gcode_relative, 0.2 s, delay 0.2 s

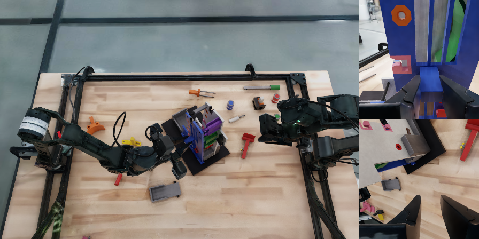R 9 -236 219, 2 58 -82, -3 -82 -58, 19. L 32 -5 154, 50 -84 -19, -86 -51 0, 18. Camera -310 11 1041, 43 1 -90, 0 -100 -1

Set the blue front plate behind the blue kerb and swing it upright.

T1 G91 G1 X0.0 Y0.0 Z0.0 A0.0 B0.0 C0.0 S19.6
T2 G91 G1 X1.2 Y-2.3 Z0.7 A1.1 B0.8 C0.2 S0.0
